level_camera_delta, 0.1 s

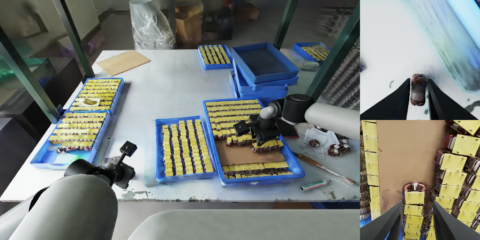R 286 538 422, 0 100 0, -21 0 98, 35. L -195 613 330, 24 85 46, 88 1 -47, 21. Base. Camera 643, -1 71 71, 100 1 0

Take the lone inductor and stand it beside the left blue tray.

R499506496500500500501 L500501499500500500516 B500500500
